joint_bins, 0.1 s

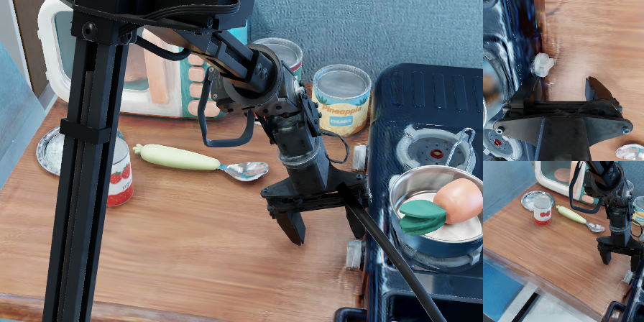R joints -13 25 20 -27 39 4, 325 -121 31, 3 -33 -94, -8 94 -33, 51. Camera -208 -164 590, 72 17 -67, 23 -97 0

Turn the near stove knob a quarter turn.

128 126 133 126 126 130 255
